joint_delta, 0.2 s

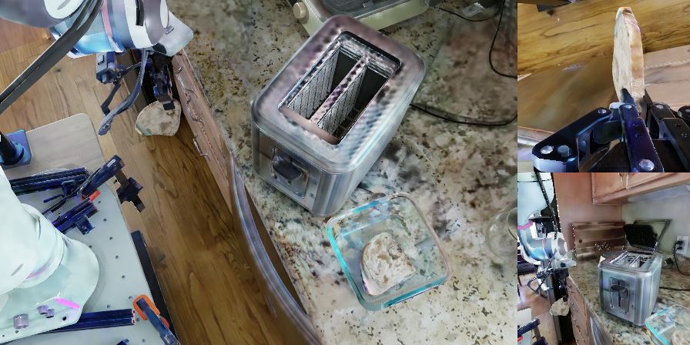R joints 10 17 30 -145 -35 145 85, 300 257 -50, -4 -24 -97, 25 94 -24, 10. Camera 222 -351 846, 18 38 -91, 90 -43 0

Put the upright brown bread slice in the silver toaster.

R417283574459787396165490
